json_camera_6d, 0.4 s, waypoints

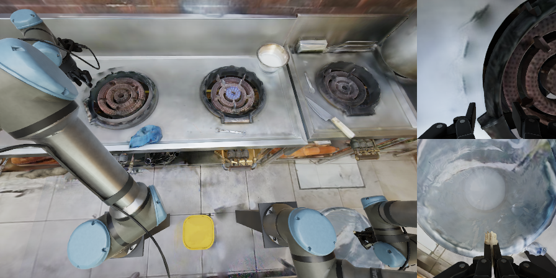R 732 467 841, -3 38 93, -79 56 -25, 5. L -603 -266 839, -3 38 93, 99 17 -4, 50. Camera 768, 3 -37 -93
{"right": {"position": [0.732, 0.467, 0.841], "rotation": [0.613, 0.739, -0.282, -0.790, 0.559, -0.251], "gripper": 0.005}, "left": {"position": [-0.603, -0.266, 0.839], "rotation": [0.169, -0.911, 0.375, 0.985, 0.166, -0.038], "gripper": 0.050}}

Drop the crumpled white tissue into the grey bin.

{"right": {"position": [0.772, 0.546, 0.864], "rotation": [0.657, 0.705, -0.266, -0.753, 0.601, -0.268], "gripper": 0.000}, "left": {"position": [-0.603, -0.266, 0.839], "rotation": [0.168, -0.911, 0.375, 0.985, 0.166, -0.038], "gripper": 0.050}}
